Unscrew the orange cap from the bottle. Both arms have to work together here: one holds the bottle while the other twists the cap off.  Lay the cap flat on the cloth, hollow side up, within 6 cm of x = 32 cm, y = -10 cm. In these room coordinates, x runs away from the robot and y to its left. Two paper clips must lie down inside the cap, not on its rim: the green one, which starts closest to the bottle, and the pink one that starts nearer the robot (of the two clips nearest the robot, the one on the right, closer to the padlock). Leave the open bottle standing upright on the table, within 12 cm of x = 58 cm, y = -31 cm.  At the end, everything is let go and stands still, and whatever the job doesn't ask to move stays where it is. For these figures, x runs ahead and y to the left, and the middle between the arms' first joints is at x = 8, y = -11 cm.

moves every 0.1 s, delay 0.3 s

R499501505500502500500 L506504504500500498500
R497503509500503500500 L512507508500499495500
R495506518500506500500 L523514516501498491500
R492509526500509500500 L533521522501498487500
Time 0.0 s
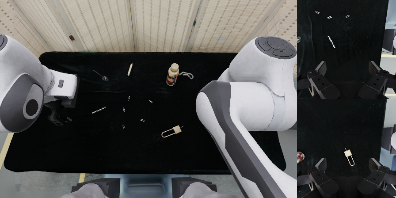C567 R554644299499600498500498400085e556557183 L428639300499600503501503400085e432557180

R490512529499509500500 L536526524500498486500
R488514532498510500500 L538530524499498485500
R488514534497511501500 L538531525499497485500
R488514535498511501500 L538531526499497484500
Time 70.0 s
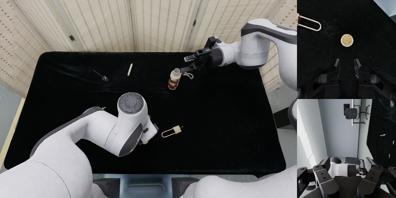C567 R534646351404500471500600500070e597583269 L487686291500600501423500436030e441550212

hold
hold
hold
hold
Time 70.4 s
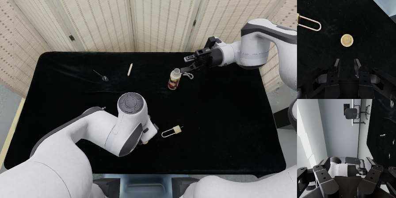C567 R534646351404500471500600500070e597583269 L487686291500600501423500436030e441550212

done
